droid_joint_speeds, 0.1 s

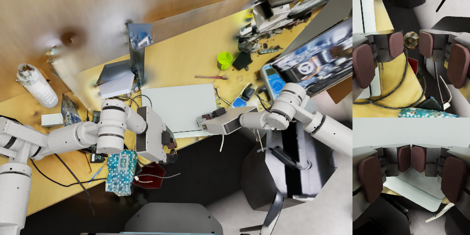R joints -24 55 17 -98 67 63 30, 547 -115 32, 34 42 -84, 51 -84 -21, 17. L joints 11 84 145 100 95 105 -2, 390 2 79, 0 -34 -94, -100 -2 1, 25. Camera 73 -18 1241, 37 1 -93, 2 -100 0

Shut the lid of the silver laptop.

[0.09, -0.02, 0.01, -0.04, 0.08, 0.10, 0.01, 0.84, 0.00, 0.00, 0.00, 0.00, 0.00, 0.00, 0.00, 0.76]
